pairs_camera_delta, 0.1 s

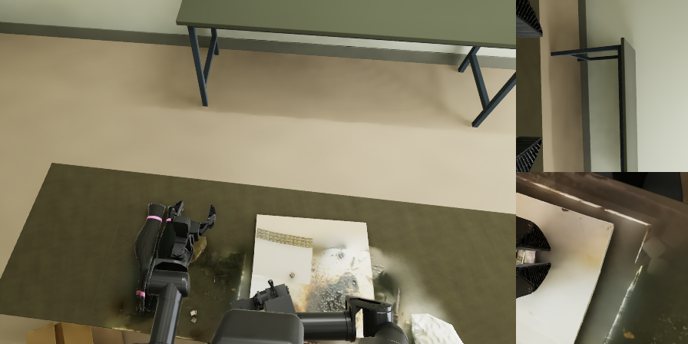R 42 483 1263, -1 49 87, -26 -84 47, 14. L -226 114 1345, 14 -70 70, 99 14 -6, 105. Camera 1374, 1 -50 -87

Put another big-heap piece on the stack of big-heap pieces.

R: rotation rx=-0.1 ry=-0.1 rz=+0.1 grip=-8
